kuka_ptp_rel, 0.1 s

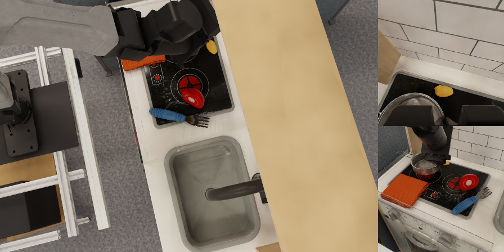R joints 3 104 60 -5 -9 -9, 429 40 42, 65 19 -74, 27 -96 -1, 6. Camera 350 -251 793, 4 16 -99, 97 -23 0

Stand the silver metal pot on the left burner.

PTP_REL {A1 0.07, A2 0.28, A3 -0.54, A4 0.91, A5 0.15, A6 0.06}
GRIP(0.0)
